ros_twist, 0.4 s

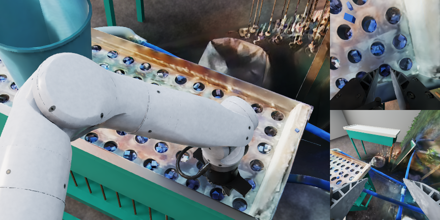R 554 -292 240, 78 22 -59, 29 -96 2, 82. L 438 57 15, 4 -1 -100, -40 -92 0, 25. Camera 3 2 865, 57 23 -79, 36 -93 -2

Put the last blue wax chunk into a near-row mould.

right_twist: {linear: {x: 0.000, y: 0.000, z: 0.000}, angular: {x: 0.00, y: 0.00, z: 0.00}}
right_gripper: {position: 0.082}
left_twist: {linear: {x: 0.056, y: 0.009, z: 0.062}, angular: {x: -0.07, y: -0.09, z: -0.17}}
left_gripper: {position: 0.027}
